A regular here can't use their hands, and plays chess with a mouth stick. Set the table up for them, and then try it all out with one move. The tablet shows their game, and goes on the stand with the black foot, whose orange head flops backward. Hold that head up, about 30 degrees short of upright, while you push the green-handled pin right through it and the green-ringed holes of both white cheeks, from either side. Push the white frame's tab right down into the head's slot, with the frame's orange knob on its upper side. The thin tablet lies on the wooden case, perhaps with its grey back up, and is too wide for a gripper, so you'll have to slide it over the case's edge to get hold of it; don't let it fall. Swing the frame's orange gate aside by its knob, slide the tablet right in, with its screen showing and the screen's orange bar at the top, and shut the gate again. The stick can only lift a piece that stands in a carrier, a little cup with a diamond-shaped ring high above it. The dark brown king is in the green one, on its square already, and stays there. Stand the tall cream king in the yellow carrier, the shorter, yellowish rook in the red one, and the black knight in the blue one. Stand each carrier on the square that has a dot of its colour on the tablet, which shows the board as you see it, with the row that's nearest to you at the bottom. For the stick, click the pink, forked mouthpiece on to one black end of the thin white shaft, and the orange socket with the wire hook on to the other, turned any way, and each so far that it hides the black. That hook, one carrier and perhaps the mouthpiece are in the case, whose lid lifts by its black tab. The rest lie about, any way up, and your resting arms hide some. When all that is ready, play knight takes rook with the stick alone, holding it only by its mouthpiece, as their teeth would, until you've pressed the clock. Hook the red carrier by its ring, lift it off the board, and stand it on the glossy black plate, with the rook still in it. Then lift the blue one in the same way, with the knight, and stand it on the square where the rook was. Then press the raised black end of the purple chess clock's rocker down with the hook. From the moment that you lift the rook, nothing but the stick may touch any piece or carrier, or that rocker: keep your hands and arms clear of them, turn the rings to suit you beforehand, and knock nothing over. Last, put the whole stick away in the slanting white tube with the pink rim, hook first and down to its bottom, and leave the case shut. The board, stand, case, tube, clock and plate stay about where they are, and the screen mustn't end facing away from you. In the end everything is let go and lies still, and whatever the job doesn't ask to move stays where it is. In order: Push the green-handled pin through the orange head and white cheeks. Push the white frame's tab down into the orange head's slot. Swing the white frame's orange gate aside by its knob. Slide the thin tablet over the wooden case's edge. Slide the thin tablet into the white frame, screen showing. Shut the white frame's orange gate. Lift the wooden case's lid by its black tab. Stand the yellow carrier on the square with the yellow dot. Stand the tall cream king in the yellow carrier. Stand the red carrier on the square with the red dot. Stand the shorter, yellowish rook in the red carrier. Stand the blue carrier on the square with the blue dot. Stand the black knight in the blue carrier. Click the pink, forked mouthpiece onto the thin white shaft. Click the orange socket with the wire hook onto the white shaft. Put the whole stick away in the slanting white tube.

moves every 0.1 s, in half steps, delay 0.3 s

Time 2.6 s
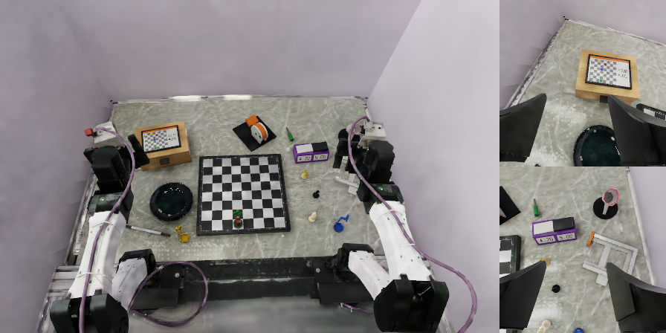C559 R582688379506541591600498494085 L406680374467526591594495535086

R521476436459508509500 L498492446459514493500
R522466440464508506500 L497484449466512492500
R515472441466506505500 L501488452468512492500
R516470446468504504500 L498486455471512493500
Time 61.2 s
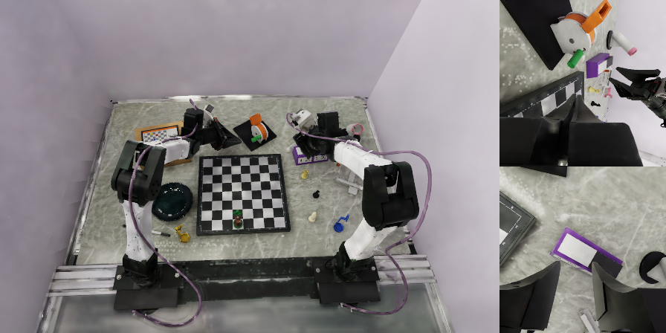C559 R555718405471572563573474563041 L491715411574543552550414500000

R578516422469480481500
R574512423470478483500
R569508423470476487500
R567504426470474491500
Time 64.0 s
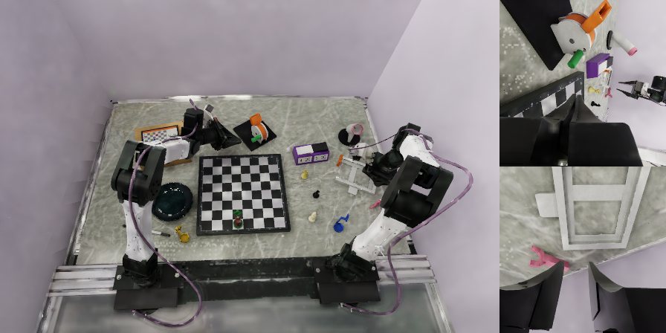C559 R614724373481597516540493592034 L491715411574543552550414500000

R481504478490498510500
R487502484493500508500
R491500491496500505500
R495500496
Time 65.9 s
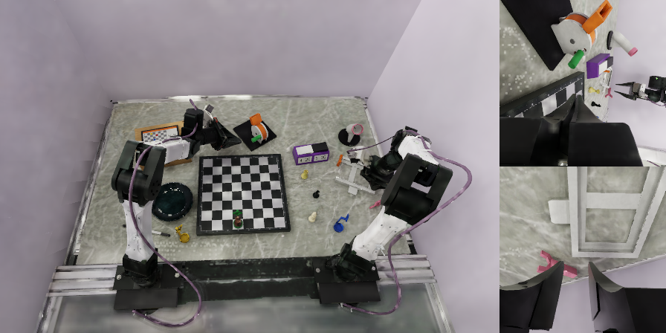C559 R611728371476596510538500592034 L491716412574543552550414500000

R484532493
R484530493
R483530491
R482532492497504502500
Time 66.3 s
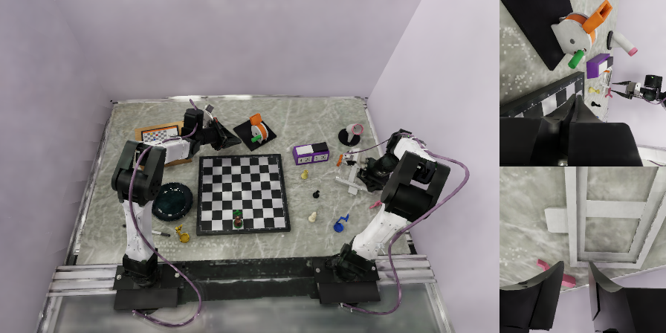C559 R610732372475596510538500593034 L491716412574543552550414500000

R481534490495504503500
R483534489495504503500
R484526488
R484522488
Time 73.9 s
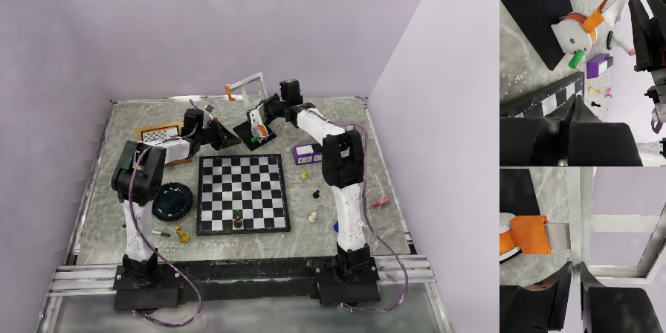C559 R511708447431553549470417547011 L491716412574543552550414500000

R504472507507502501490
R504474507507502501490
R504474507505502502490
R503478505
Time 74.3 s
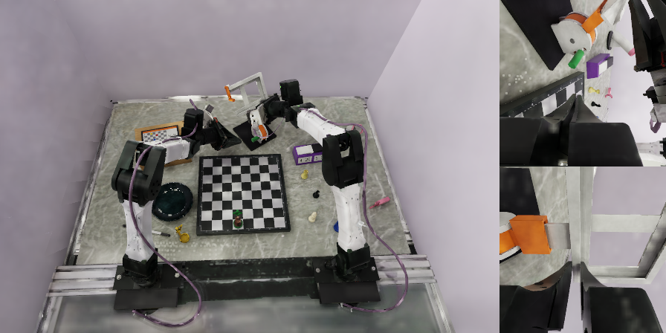C559 R511708447431553549469417546011 L491716412574543552550414500000

R499486503
R493494499
R491498496
R491498496
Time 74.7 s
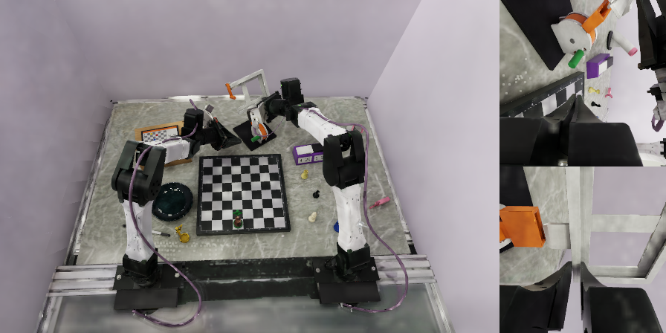C559 R512705449433552553468416544011 L491716412574543552550414500000

R491498496
R491498496
R492498498
R495498498
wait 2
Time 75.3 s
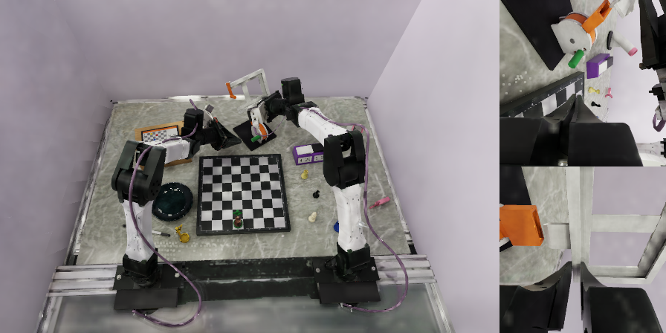C559 R512705449433552553469415543011 L491716412574543552550414500000

R500508500
R502508499
R502508499
R502510499
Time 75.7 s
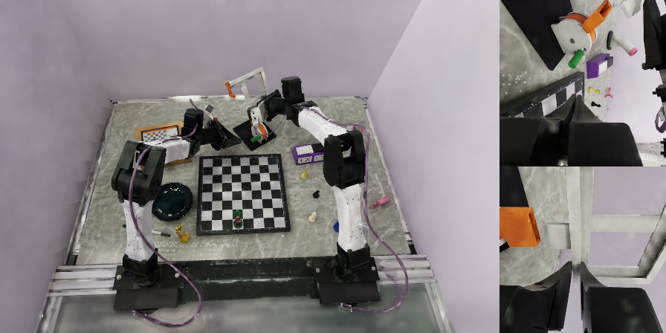C559 R512703449432551552469415542011 L491716412574543552550414500000

R502508499
R495510496
R490512494
R487512493
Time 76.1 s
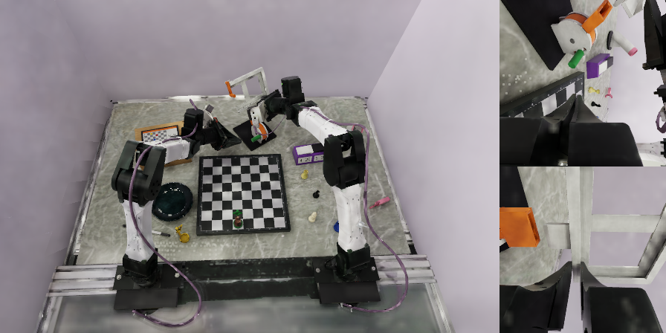C559 R512703449432551552469415543011 L491716412574543552550414500000

R491514496501500497490
R487516493
R483520491
R486520492
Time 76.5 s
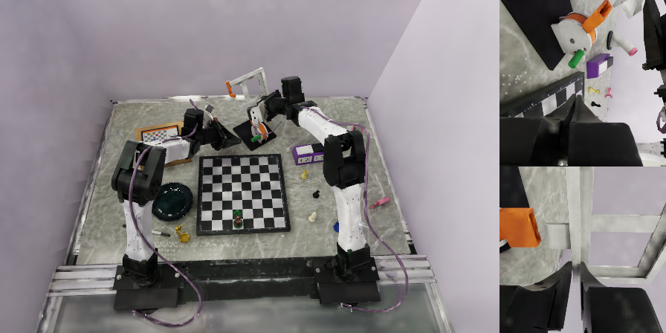C559 R512704448432551552470415544011 L491716412574543552550414500000

R489520492
R493520495
R498520497
R498522497
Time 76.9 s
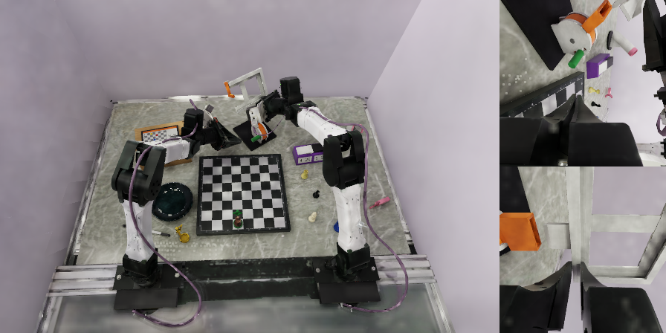C559 R510703448431551552470415543011 L491716412574543552550414500000

R498522497
R497518495
R496510497
hold
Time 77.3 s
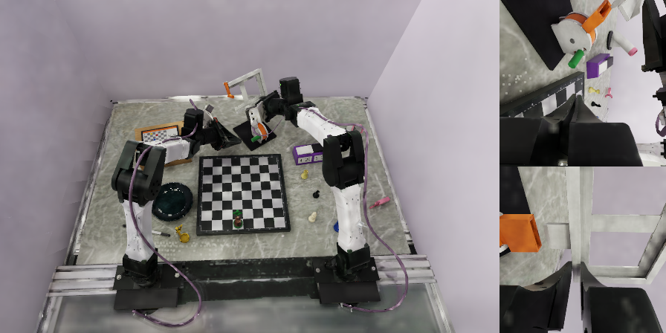C559 R510704448431551552469415543011 L491716412574543552550414500000

hold
hold
hold
hold
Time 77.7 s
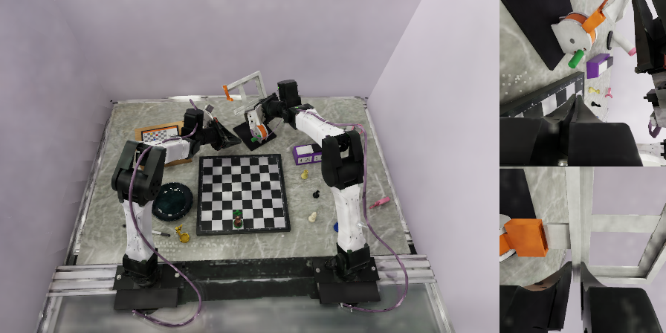C559 R510706447432552552469416544011 L491716412574543552550414500000

hold
R507502501
R514502504500502500490
R513502502
R511500503
R506496503
R507492505
R507494505
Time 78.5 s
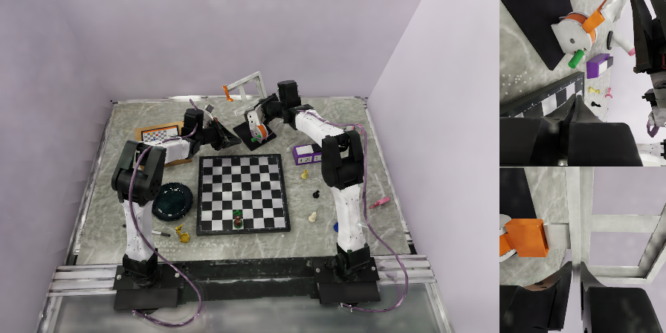C559 R510707447432552552469416544011 L491716412574543552550414500000

R507492505
R505492504
R504494503
R504494503
R504494503
R501494502
R500494500
R498494501
R497494499
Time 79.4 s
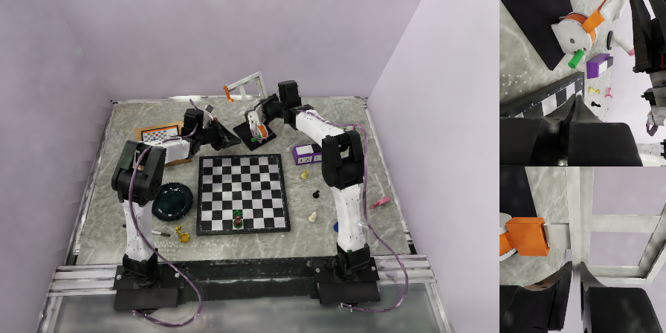C559 R510707447433552552469416544011 L491716412574543552550414500000

R497494499
R497496499
R498496501
R500496500
R500496500
R501500497499500498490
R503506496496500497490
R505510493494500497490
R506510494494500497490
R505510493494500497490
R503510494
R503508494
R503508494
R503508494
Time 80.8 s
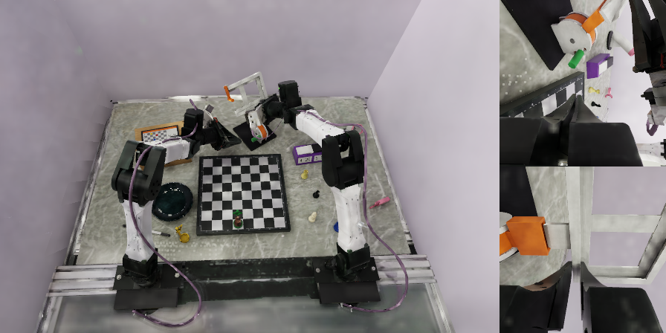C559 R510707447433552552469416544011 L491716412574543552550414500000

R504508495
R503508496
R502504499
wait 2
R497496504
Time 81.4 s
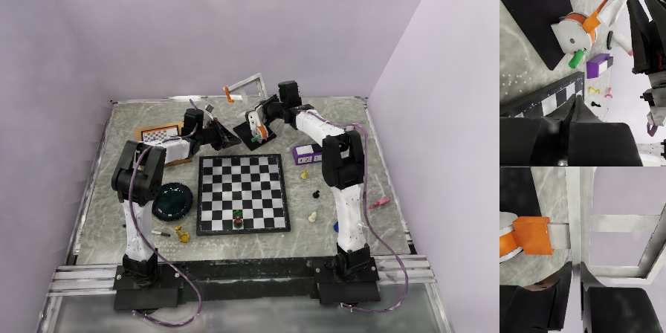C559 R511708446433554551468417546011 L491716412574543552550414500000

R498494505
R498496505
R498496505
R497496504
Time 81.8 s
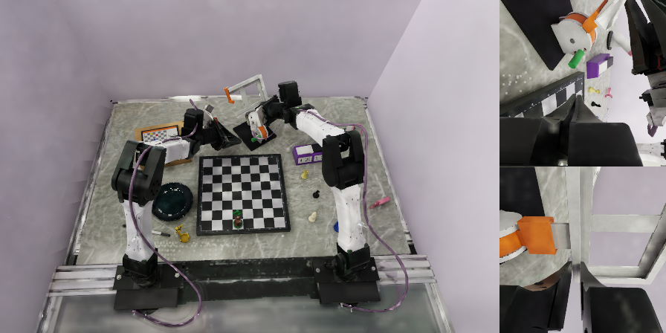C559 R511709446434555550467418547011 L491716412574543552550414500000

R499498503
hold
hold
hold
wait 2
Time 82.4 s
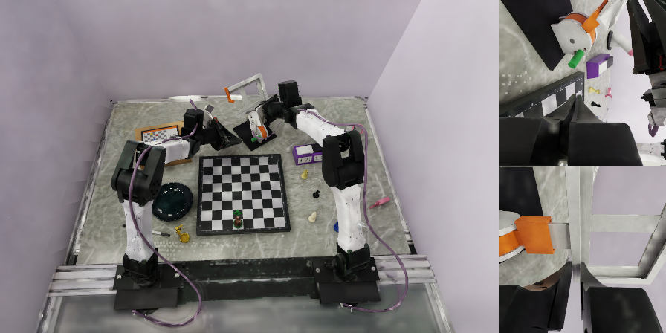C559 R511708446433555551467418546011 L491716412574543552550414500000

R500504500
R499506498
R502506499
R504512495500500500490
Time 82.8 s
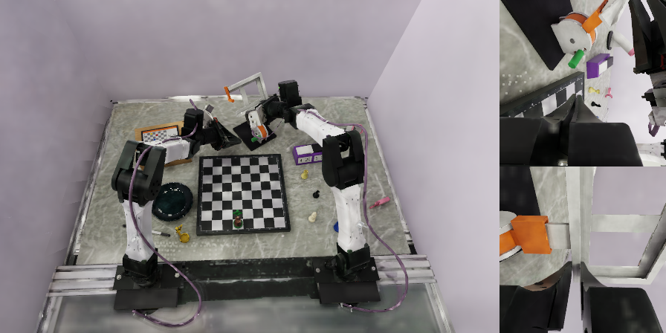C559 R511707447433554551468417545011 L491716412574543552550414500000

R505520493503500501490
R507526487
R511532483
R511534483
R511538483
R512542480494500497490
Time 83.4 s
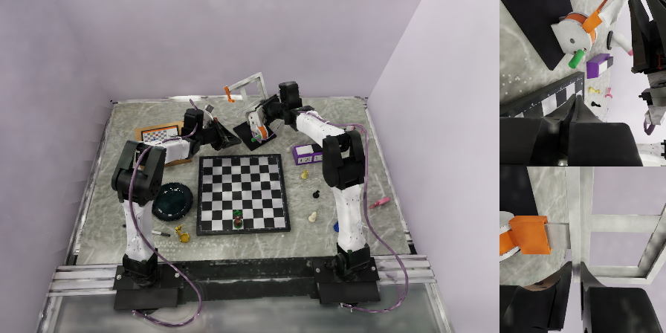C559 R511708447433551553469415543011 L491716412574543552550414500000

R515548478492500498490
R515550478489500497490
R514548481489500497490
R512538484491500496490
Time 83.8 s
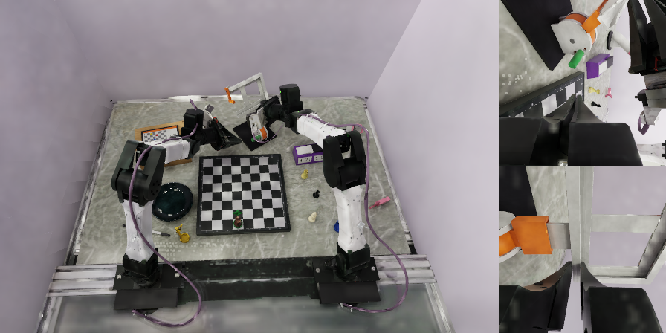C559 R511708446432549554470414540011 L491716412574543552550414500000

R510534485491502496490
R510536485491502496490
R510536485491502496490
R510534485491502496490
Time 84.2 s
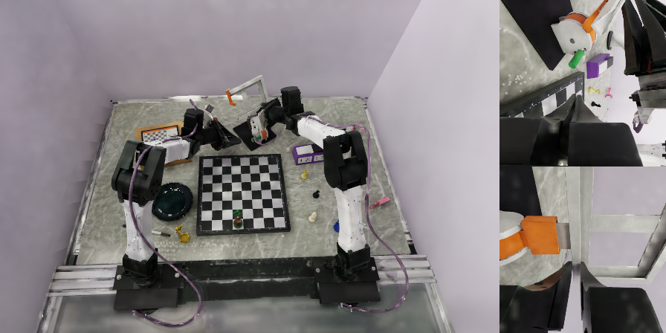C559 R512710445431549554470414540011 L491716412574543552550414500000

R509530488491502496490
R505520493494502497490
R503514494
R503512494
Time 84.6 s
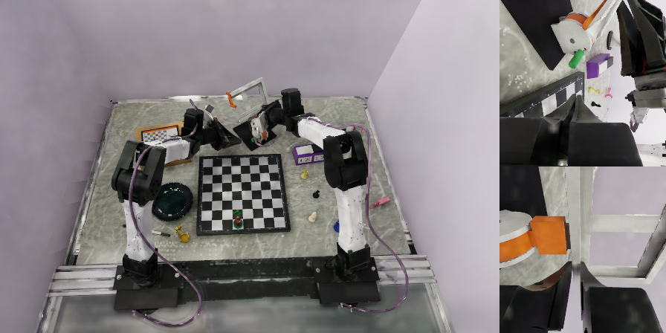C559 R512712444432550553469415542011 L491716412574543552550414500000

R503512496
R503508496
R503508496
R503508496
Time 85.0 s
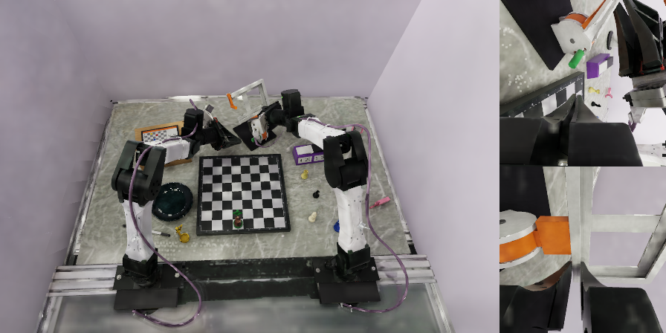C559 R513713444432551553469415542011 L491716412574543552550414500000

R503508496
R503508496
R503508496
R501508497
R501506497
R501506497
R503506498
R502506499
R501506497
R499506498
R502506499497500499520
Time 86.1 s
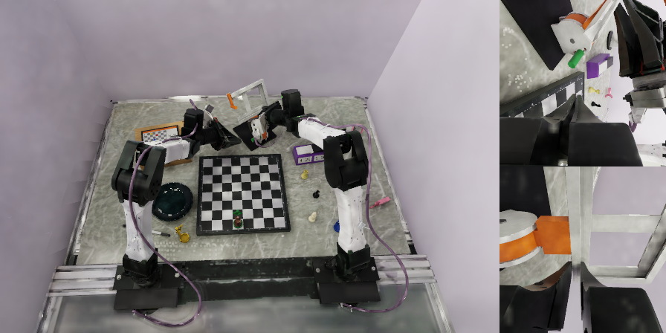C559 R513713444432551553469415543011 L491716412574543552550414500000

R502506499497500499520
R502506499497500499519
R493494504
R494490506505496504500
R494490506505498504500
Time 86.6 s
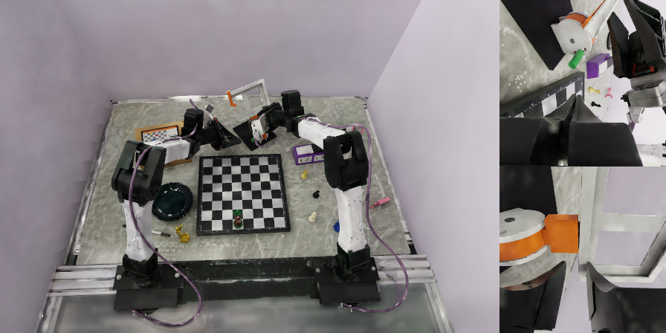C559 R514715443434554552468417546029 L491716412574543552550414500000

R494490506505498504500
R491490505505496504500
R493490504505496504500
R493490504505498504500
R493492504505498504500
R494492506505498502500
R496494505
R497498504
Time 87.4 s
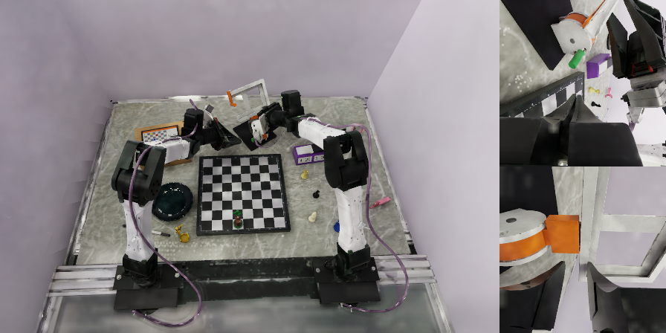C559 R514715443434554552468417546030 L491716412574543552550414500000

hold
hold
hold
hold
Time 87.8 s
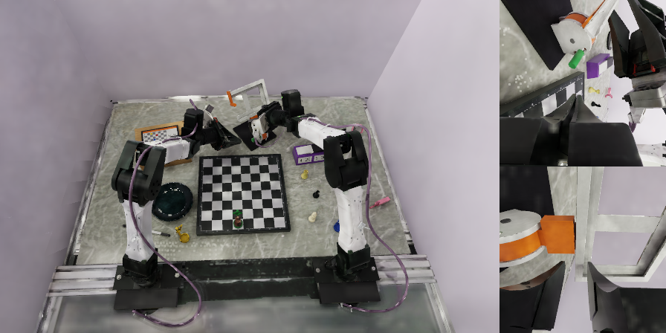C559 R513713443433553552468416544030 L491716412574543552550414500000

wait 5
R515490490 L503494501511498508500
R528478480 L505490502523496517500
R542466465497502502500 L503486505535492526500
R554446457494506506500 L502476508544492530500
R543440462486514512500 L501458513552492533514
R526444477478522519500 L496444521557490532507
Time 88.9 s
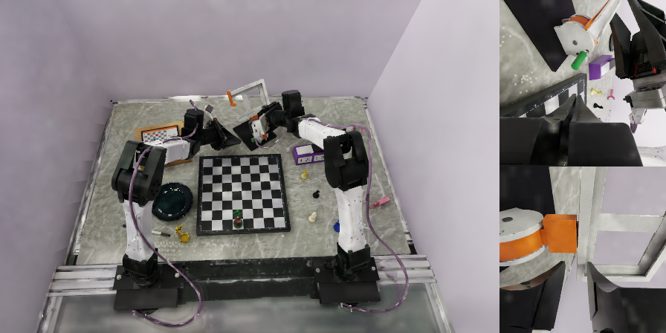C559 R514714443433553552468416544031 L491717412571544554553415499000

R504456486471528525500 L490444524557488532508
R498468488465532528500 L490450524555486533500
R495460496466536530500 L492454523553486534507
R495452503469538531500 L491454521554486536506
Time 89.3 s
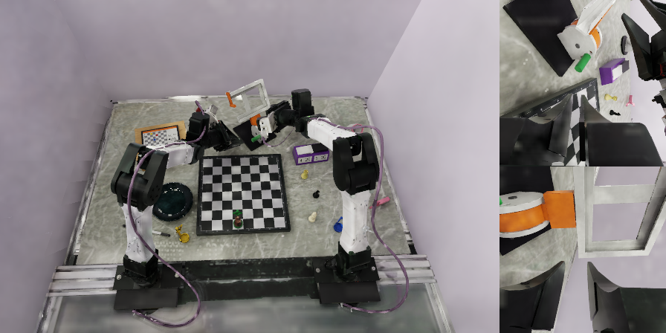C559 R521710441434552554472416547031 L492717411565545561564424488010

R496450505470538533500 L489450522554484536509
R497458504467538532500 L488444523554482536505
R498466501466540533500 L486440524554480536509
R498470501466540533500 L486440524552480535506
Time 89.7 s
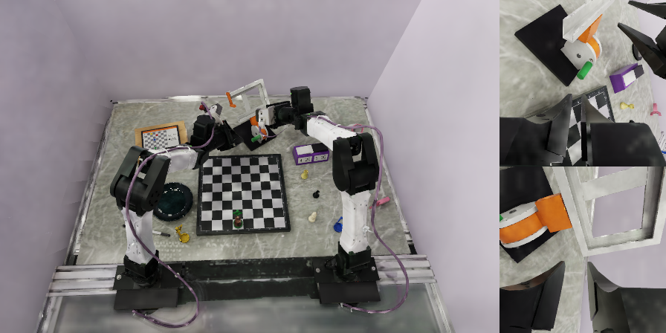C559 R521709440436553555492423564031 L492715412555541573577441475013

R497478502466540533500 L485440522552478535509
R497482502466538533500 L483440523550476536506
R496484505464538534500 L482438521548474537510
R496490505464538534500 L481438520547472536506
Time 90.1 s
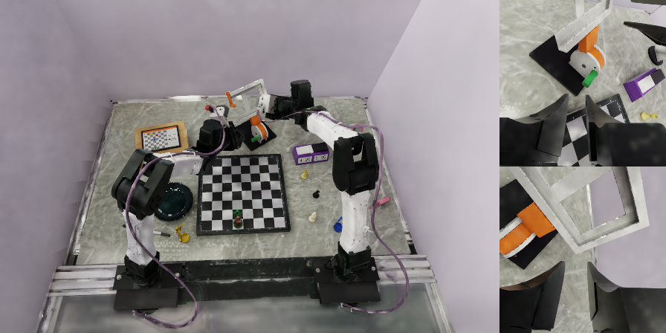C559 R522704442438551559514432572031 L492712414544534583587461470023

R500496504464540534500 L480442518545470537510
R506496506464542534500 L478448519543468536506
R506494506464542534500 L477456517537466539506
R505490509467540535500 L477466517535464538500
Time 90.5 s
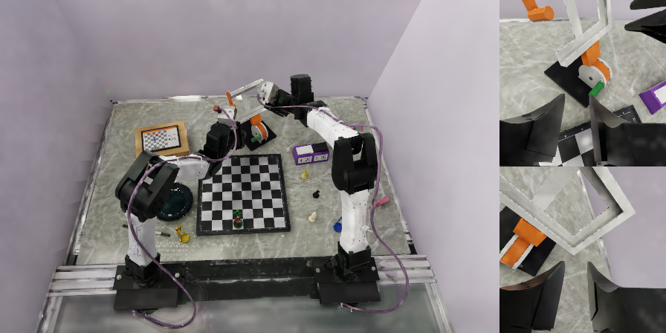C559 R521701443439550562532444576031 L492708416534525590593480470033

R506488506468540536500 L478470519531460540500
R506488506468540536500 L482462521530460538500
R507488508468542536500 L483448523529458536500
R506486510469542535500 L482442521528456535500
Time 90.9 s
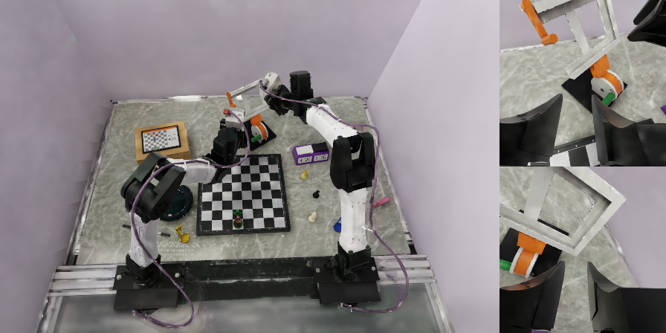C559 R521701445443550565554463576031 L491704416519513597598504481040

R508486510471540534500 L480446518525456532500
R507488508473538533500 L480456513519456531500
R507490508476532527500 L482464508514462524500
R507492505483524519500 L483466507513464523500
